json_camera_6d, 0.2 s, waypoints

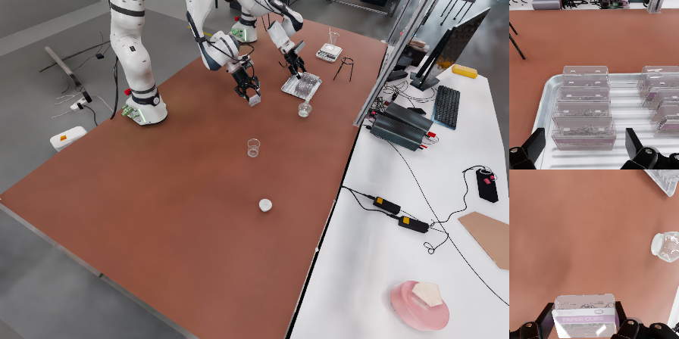R -3 -400 1269, 54 71 45, 80 -25 -55, 67. L 313 -608 1482, 61 72 33, -50 67 -55, 89. Camera 860, 7 -59 -81
{"right": {"position": [-0.003, -0.400, 1.269], "rotation": [0.278, -0.654, 0.704, 0.798, -0.252, -0.548], "gripper": 0.067}, "left": {"position": [0.313, -0.608, 1.482], "rotation": [0.619, -0.167, -0.767, -0.495, 0.674, -0.547], "gripper": 0.089}}

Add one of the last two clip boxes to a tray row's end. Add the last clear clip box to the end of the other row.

{"right": {"position": [0.078, -0.467, 1.312], "rotation": [0.652, -0.726, 0.220, 0.384, 0.066, -0.921], "gripper": 0.028}, "left": {"position": [0.317, -0.681, 1.449], "rotation": [0.579, -0.120, -0.806, -0.455, 0.774, -0.442], "gripper": 0.089}}
